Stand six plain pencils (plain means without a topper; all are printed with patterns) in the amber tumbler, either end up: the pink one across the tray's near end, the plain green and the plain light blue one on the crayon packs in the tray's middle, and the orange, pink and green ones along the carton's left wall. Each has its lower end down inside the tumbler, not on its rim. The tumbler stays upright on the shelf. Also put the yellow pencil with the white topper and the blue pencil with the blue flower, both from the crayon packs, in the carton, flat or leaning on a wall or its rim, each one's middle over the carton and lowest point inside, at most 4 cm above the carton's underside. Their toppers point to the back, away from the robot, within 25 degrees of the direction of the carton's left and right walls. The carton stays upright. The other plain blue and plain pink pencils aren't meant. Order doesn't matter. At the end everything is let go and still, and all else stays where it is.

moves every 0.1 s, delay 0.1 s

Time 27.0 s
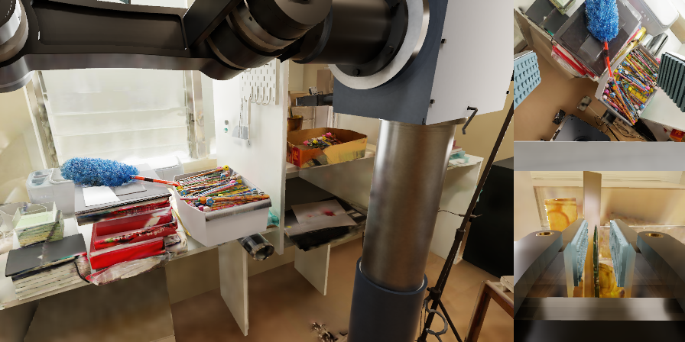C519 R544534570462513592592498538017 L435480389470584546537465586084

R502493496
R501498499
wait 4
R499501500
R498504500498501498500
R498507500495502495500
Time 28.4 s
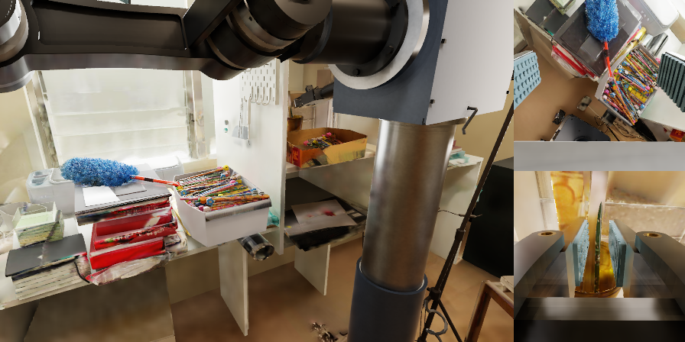C519 R542539567470535589593488536017 L435480389470584546537465586084

R491508477488499489500
R491507472487498489500
R491504469487497490500
R492502468488497491500
R493500469490497492500
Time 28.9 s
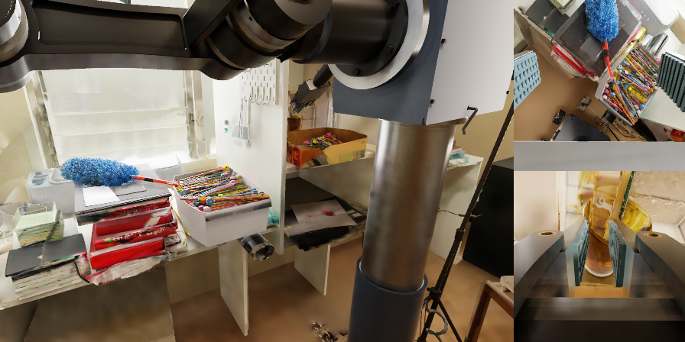C519 R538543553477560577588479543017 L435480389470584546537465586084

R494499472492496493500
R496499478494497495500
R497499487496498497500
R499499495
hold
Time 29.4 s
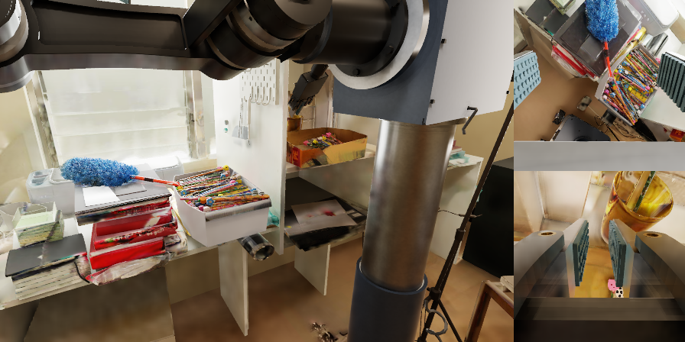C519 R536543543478569569584476549017 L435480389470584546537465586084

hold
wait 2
R500503499499501500500
R499511498495501498500
R498521496489501495500
R497528492484502494500
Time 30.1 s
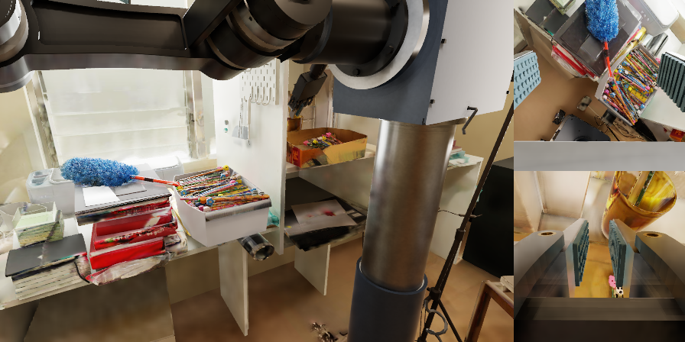C519 R536547543482575564583477550017 L435480389470584546537465586084

R494531486481502494500
R490531481478501496500
R485527477476501498500
R481520475476502500500
R477513475477502502500
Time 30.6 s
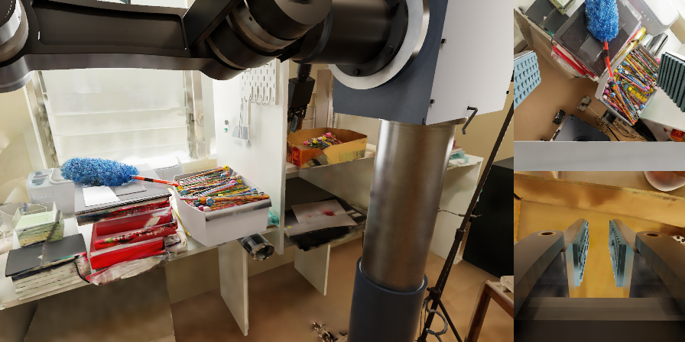C519 R531561535489593534583490555017 L435480389470584546537465586084

R476507478480501504500
R477502481484501505500
R481499487488501505500
R488498493493501503500
R496499497497501501500
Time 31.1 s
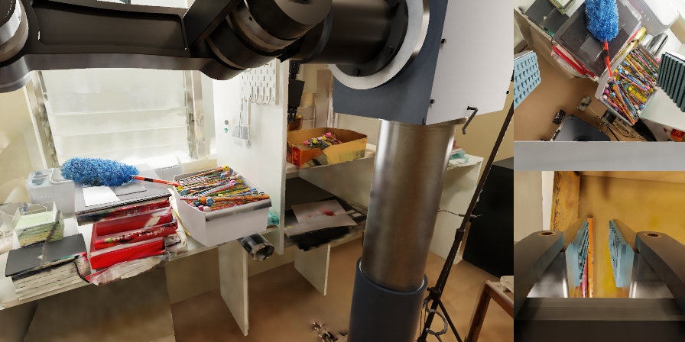C519 R520563526482598504584513553017 L435480389470584546537465586084

hold
hold
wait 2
R499505500499499499500
R498511500
R497514499498499498500
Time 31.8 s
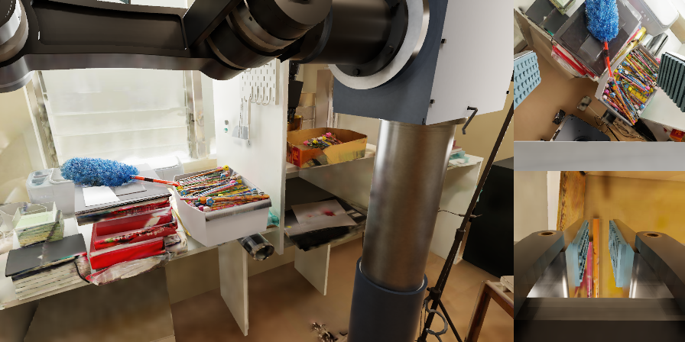C519 R520564525482598503584514553017 L435480389470584546537465586084

R498514499497499497500
R498513499498499497500
R498513499498499498500
R498513498
R498513498
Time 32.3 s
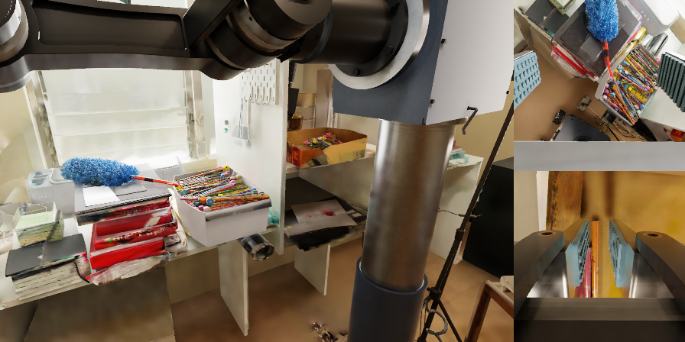C519 R519572526486599499584513554017 L435480389470584546537465586084

R499510499
R500507500
R500506500
R499506500
R503503502500502500500
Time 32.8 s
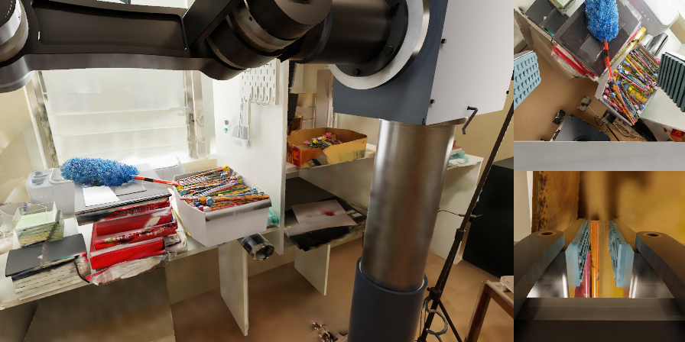C519 R518576525486599498583513554017 L435480389470584546537465586084

R507501504500504500500
R509500506501506498500
R509500505502507497500
R509501504503507495500
R510501505503506493500
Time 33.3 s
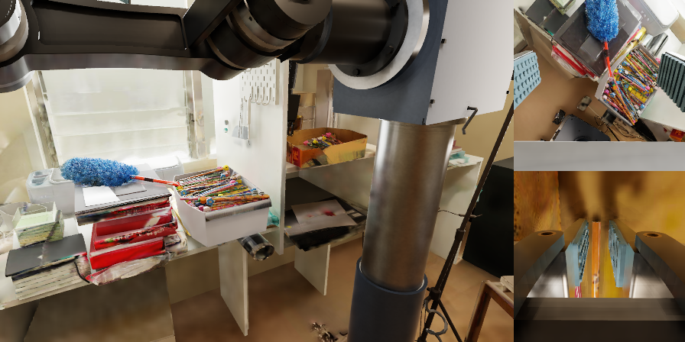C519 R522576527490599502589508544017 L435480389470584546537465586084

R505501502502503495495
R501500500501501498495
R500500499500500500495
R500500499500500500495
R500500500500500500495
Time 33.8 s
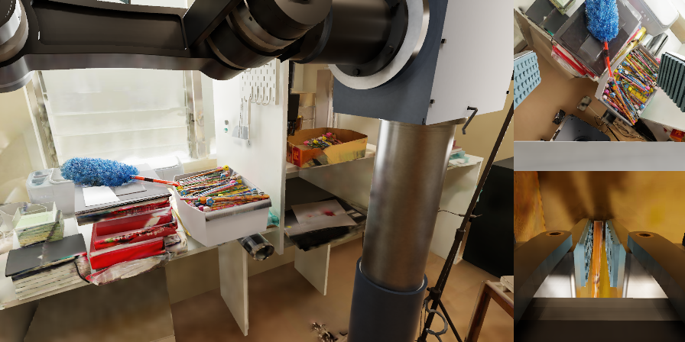C519 R524577528495600504591503542010 L435480389470584546537465586084

R500500500500500500495
R500500500500500500495
R500500500500500500495
R500500500500500500495
R500500500500500500507
hold
R501494501
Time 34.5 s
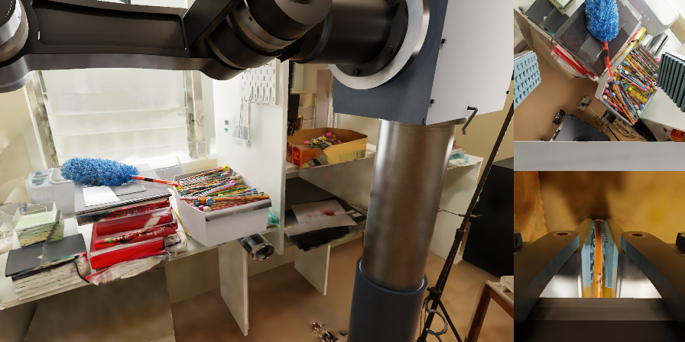C519 R524577528495600504591503542006 L435480389470584546537465586084

R501489501
R501487501
R502487501
R502486501
R502486501
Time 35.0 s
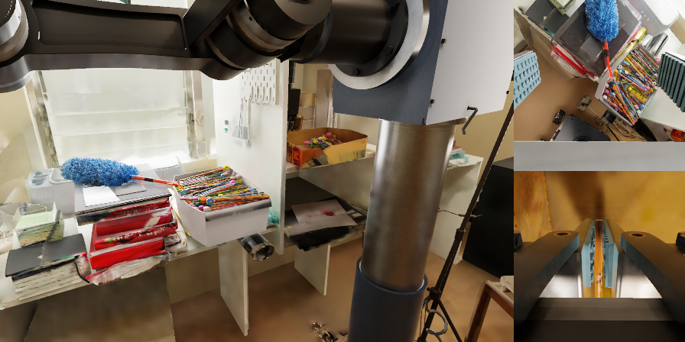C519 R524571528495600504591503542006 L435480389470584546537465586084

R501487501
R501487501
R501492501
R500497501
hold
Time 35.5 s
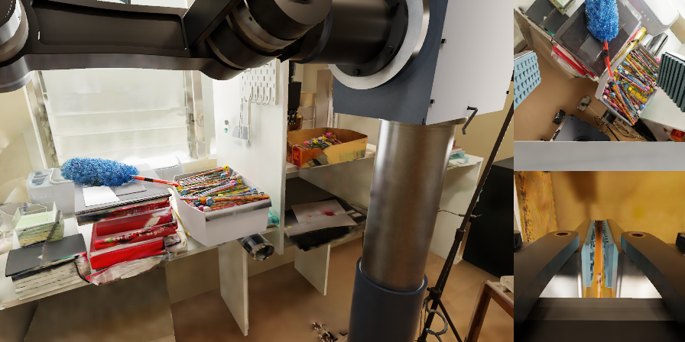C519 R525566528495600504591503542006 L435480389470584546537465586084

hold
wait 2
R501500500501500500500
R502499500503498499500
R503497500507495498500
R504495500510494498500
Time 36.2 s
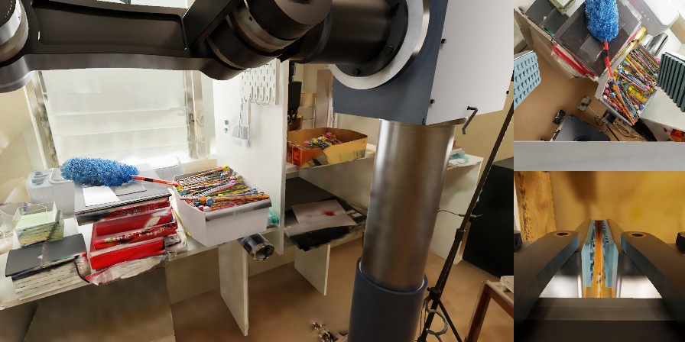C519 R525565528496600507590501544006 L435480389470584546537465586084

R505492500512492498500
R505489501514491498500
R504486501516490499500
R502483500518489500500
R501480499518489502500
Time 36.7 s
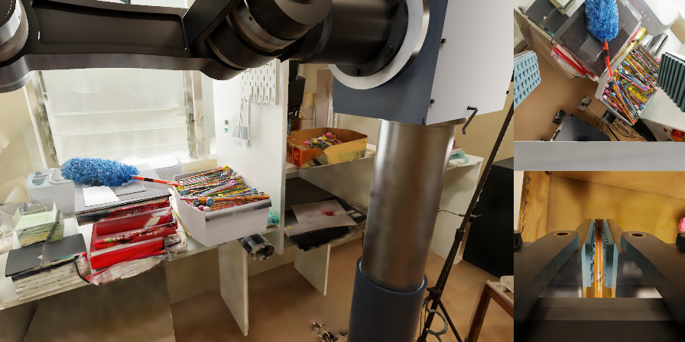C519 R527559527495594535580484557006 L435480389470584546537465586084

R499478497517489503500
R499477495517489504500
R498477492516489504500
R498478492513490504500
R498481492510492505500
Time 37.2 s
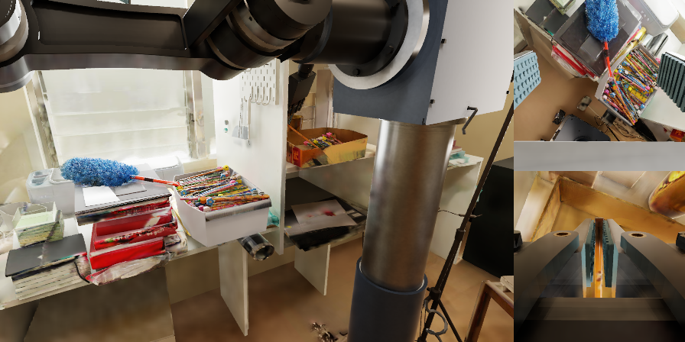C519 R526548524480579557570471565006 L435480389470584546537465586084

R498486493508495504500
R499492495505497502500
R499497498
hold
hold
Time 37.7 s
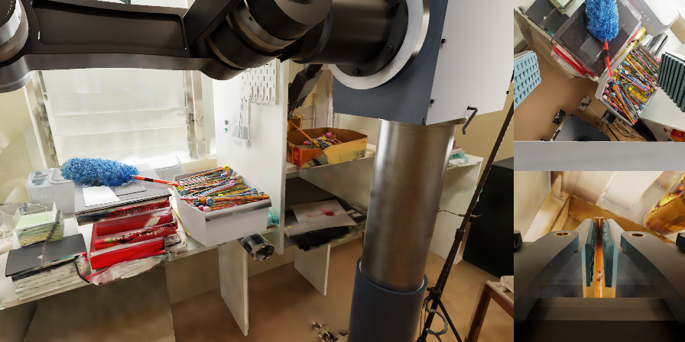C519 R526544521473574562567468567006 L435480389470584546537465586084

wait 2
R503495503501502502500
R510484512503507507500
R518472521505513513500
R523463525507516518500
R524461524507516519500
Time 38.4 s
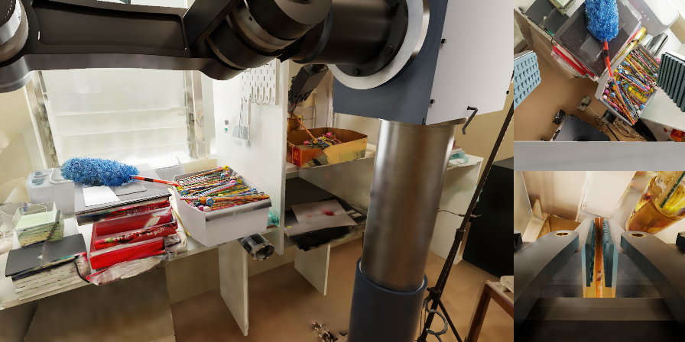C519 R532533529472565571583479552006 L435480389470584546537465586084

R522466520506513517500
R515477512504508511500
R506490505502503504500
R501498501
hold
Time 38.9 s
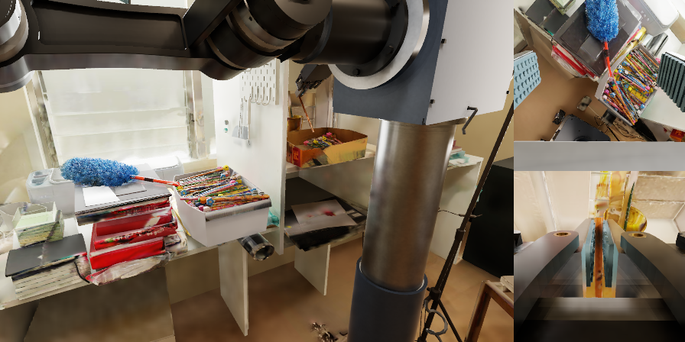C519 R539524534472555578591491539006 L435480389470584546537465586084

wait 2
R499496507502500502500
R496485526506500506500
R495474545510501509500
R498467554513501510500
R502469549512501508500
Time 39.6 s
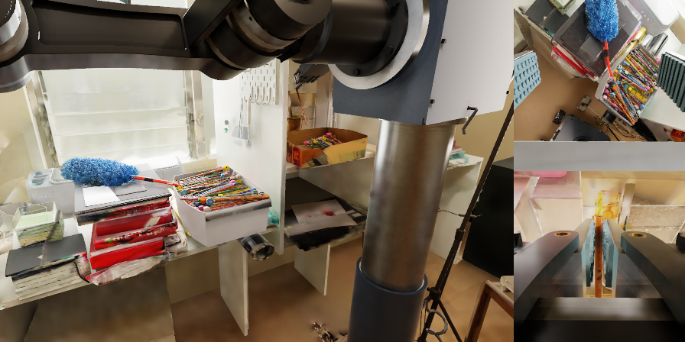C519 R537515547468543584592495538006 L435480389470584546537465586084

R504479532508501505500
R502491513504500502500
R500499503
hold
hold
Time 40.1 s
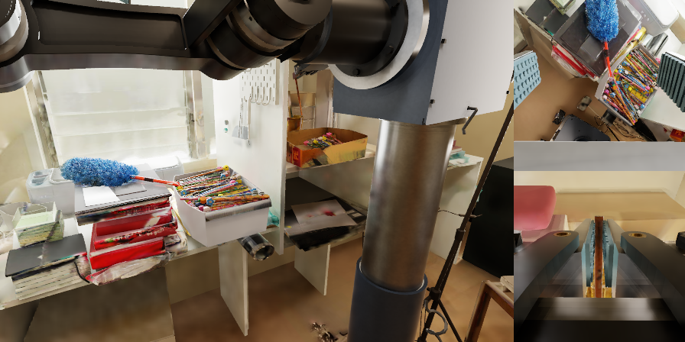C519 R539508558466532588593498537006 L435480389470584546537465586084

hold
R500498506501500501500
R501494524505500503500
R504490542509500505500
R509491549511500505500
R511493544510499503500
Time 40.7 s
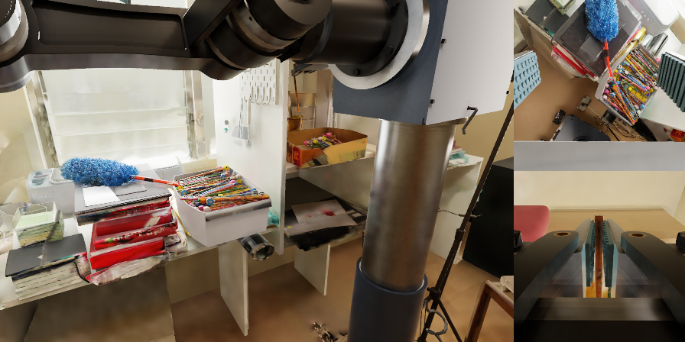C519 R539504572463520591593499538006 L435480389470584546537465586084

R509496529507499501500
R505499512503500500500
R501500502
hold
hold
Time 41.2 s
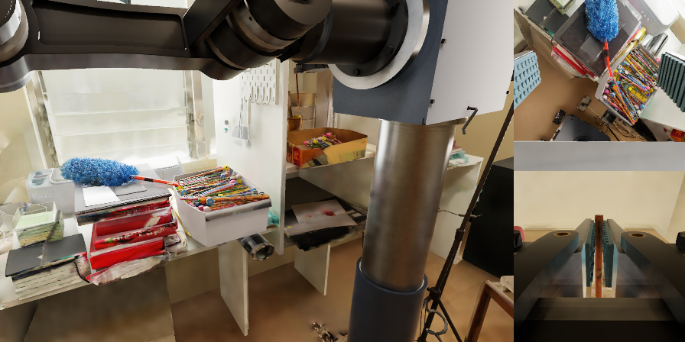C519 R542503580463514592593497538006 L435480389470584546537465586084

hold
R500506500
R500511500
R500514499
R501514499
R501514499
R500514500
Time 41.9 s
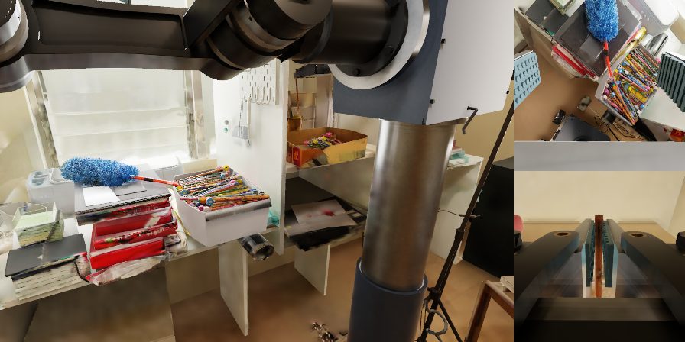C519 R542510580463514592592497538006 L435480389470584546537465586084

R500514499
R500514499
R500514500
R500514500
R501514499
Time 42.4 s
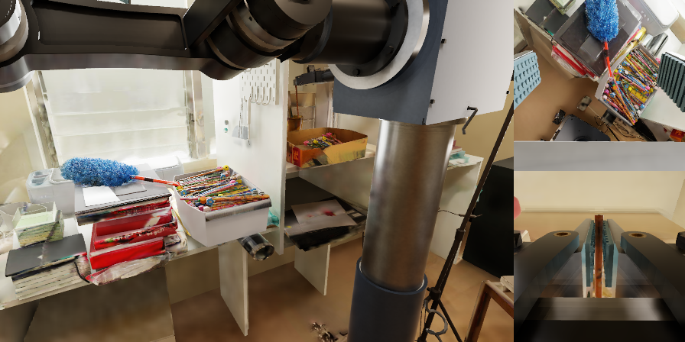C519 R542517579463514592592497538006 L435480389470584546537465586084

R500514499
R500514499
R500514499
R501514500
R501514500
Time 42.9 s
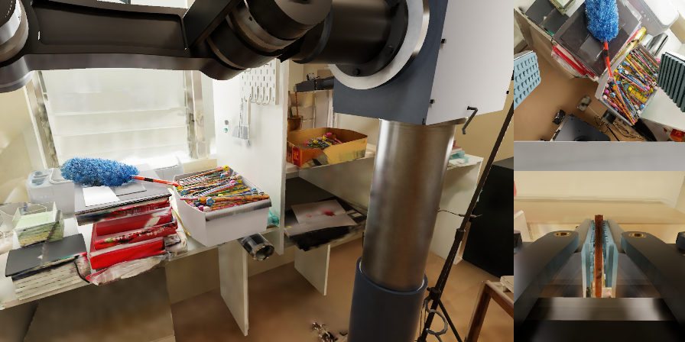C519 R542523579463514592592497538006 L435480389470584546537465586084

R500514499
R500514499
R500514499
R500513500
R500508500
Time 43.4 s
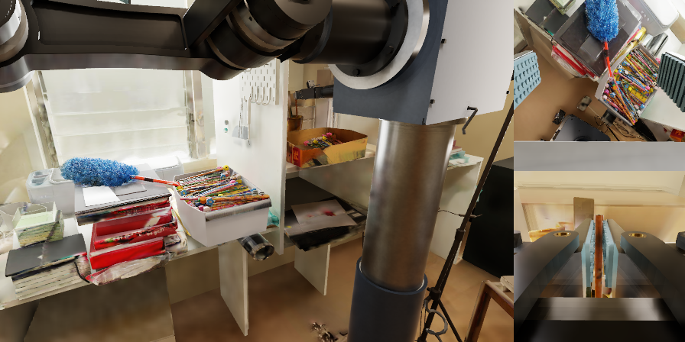C519 R542530579463514592592497538006 L435480389470584546537465586084

R500503500500500501518
R500500500500500501518
R500500500500500500515
R500500500500500500505
hold
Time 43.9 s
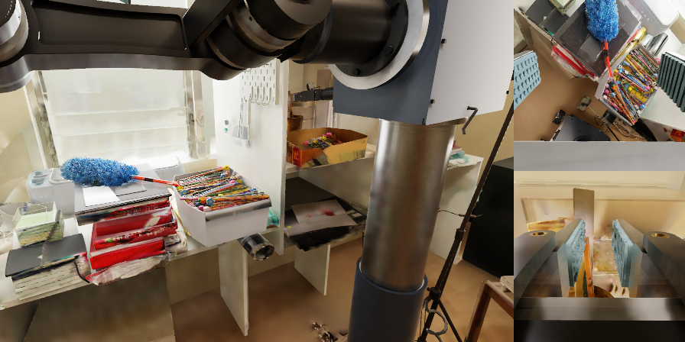C519 R542531579463514592592498538022 L435480389470584546537465586084

hold
hold
R502497496
R504493492
R505491491
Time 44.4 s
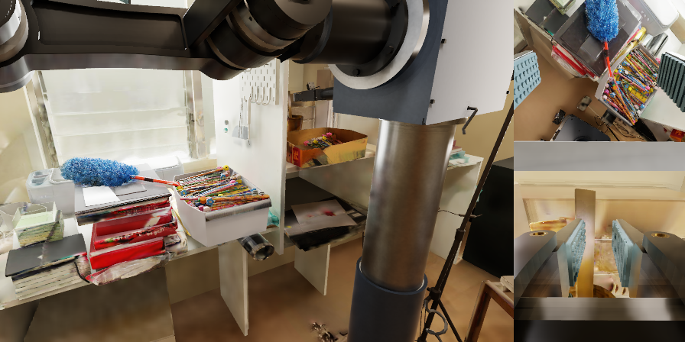C519 R542530577462514591592498539022 L435480389470584546537465586084

R506492492
R504491492500501500495
R504489493500501500495
R503488493500500500495
R503489493
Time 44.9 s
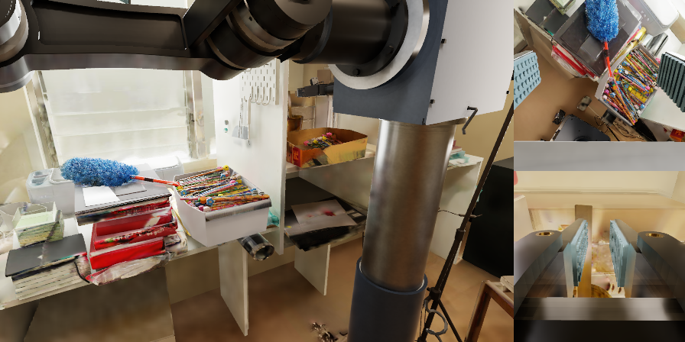C519 R545526573463514592593498538017 L435480389470584546537465586084

R503494497
R501498499
hold
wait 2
R499502500498500501500
R498507499494502503500
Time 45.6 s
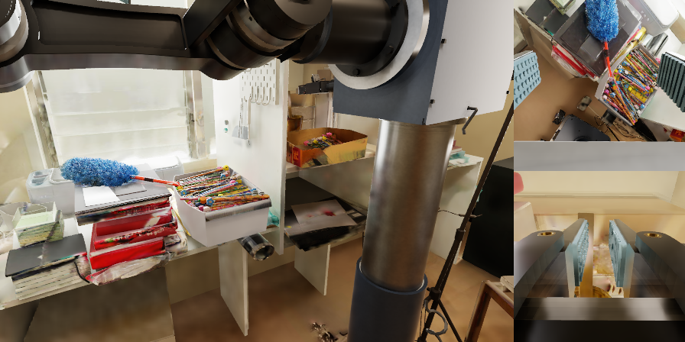C519 R545524572463514592593498538017 L435480389470584546537465586084

R496512497489504506500
R493517492485505509500
R491520487482507510500
R489522481480509510500
R488521474478510511500
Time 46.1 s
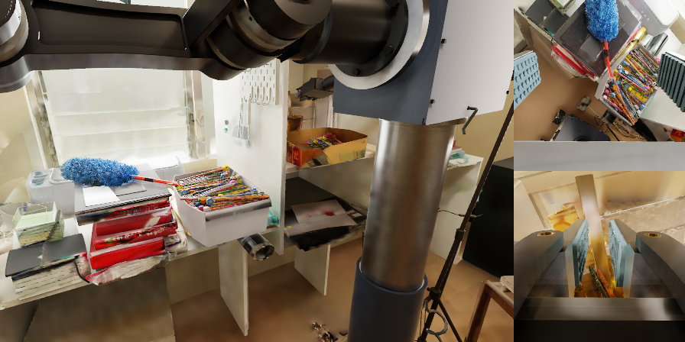C519 R542534567469536588594523523017 L435480389470584546537465586084

R489518469478510511500
R490515466480510509500
R491512465482509507500
R493509467485508506500
R495506473489506504500
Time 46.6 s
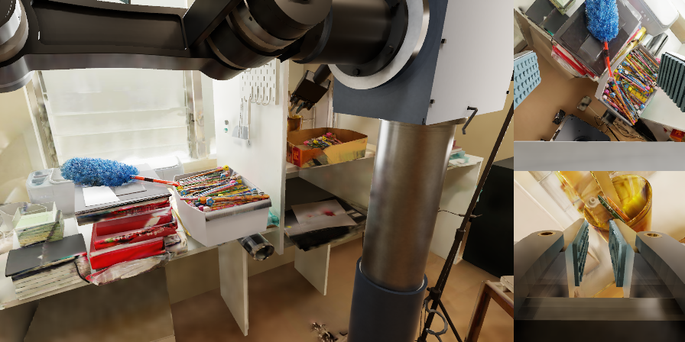C519 R538541552476559577591541497017 L435480389470584546537465586084

R497503483493504502500
R498500494497502501500
hold
hold
hold
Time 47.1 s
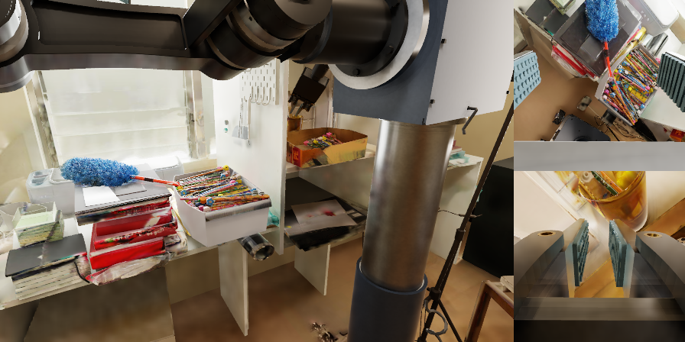C519 R537543546478565573589543489017 L435480389470584546537465586084

hold
R500504498498501501500
R497514493492506503500
R493525486484513505500
R488532476477517507500
R483532467473521508500
R479527460472523509500
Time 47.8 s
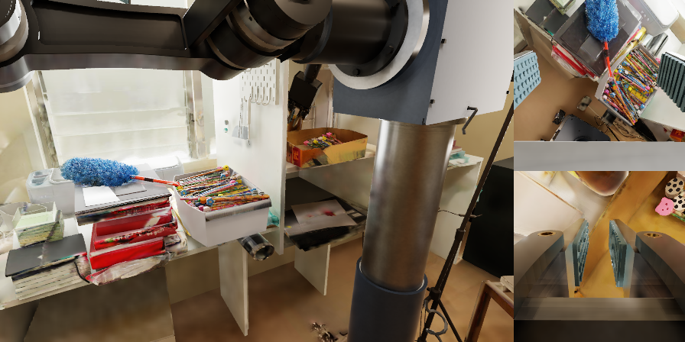C519 R533555537486584553577543452017 L435480389470584546537465586084

R475519455473523509500
R474511457476521508500
R477505465481516506500
R486502478488510503500
R494500491496504501500
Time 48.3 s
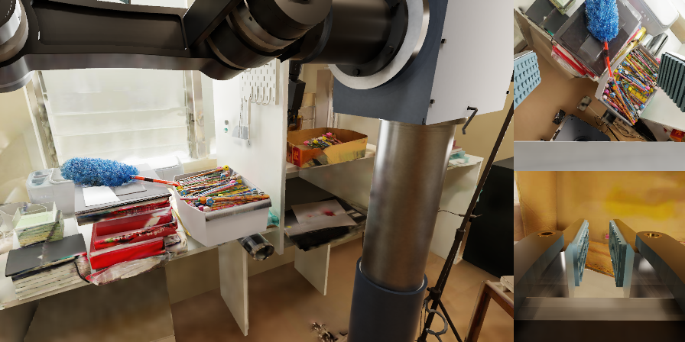C519 R523561520488596523551526418017 L435480389470584546537465586084

R499500498
hold
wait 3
R498504503
R496507507
R495509508500499500500
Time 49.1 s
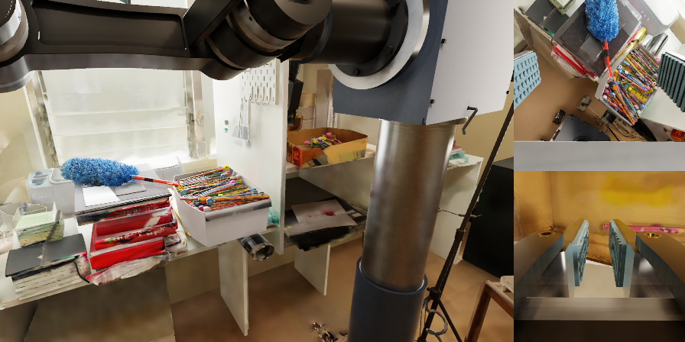C519 R521562520487597522549525417017 L435480389470584546537465586084

R495510507
R496510507
R496509507
R495509507499499500500
R495510507
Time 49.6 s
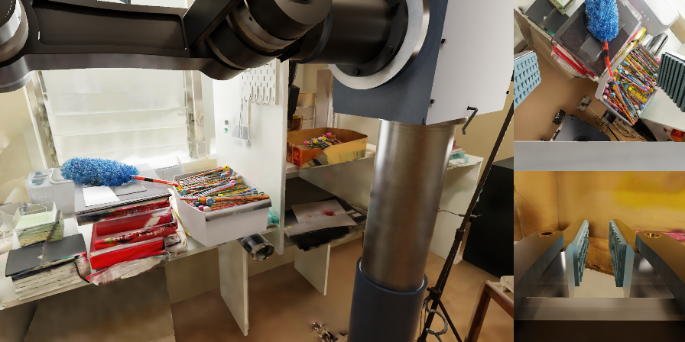C519 R518567524487597521550525417017 L435480389470584546537465586084

R496510507
R496510506
R498510504
R499511501
R500511500
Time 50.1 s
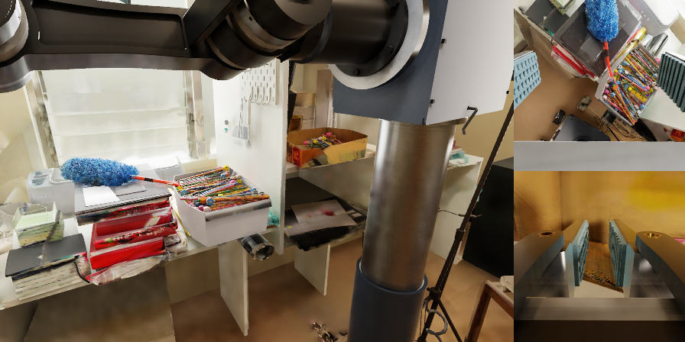C519 R517572526487597521550525417017 L435480389470584546537465586084

R500512500
R501507497
R503502494
R508500496
R512500500
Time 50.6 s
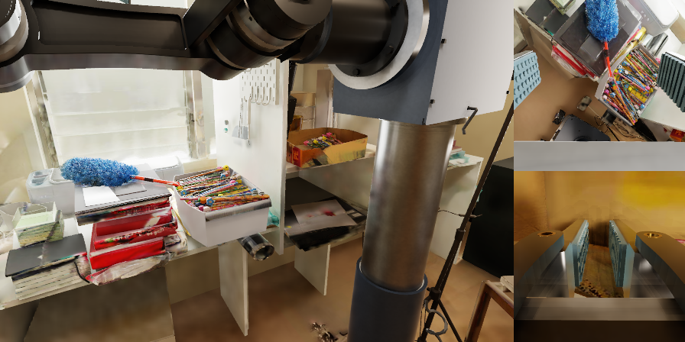C519 R517575524487597521551525418017 L435480389470584546537465586084

R513500501
R512500501
R511500502
R511500504
R511500504
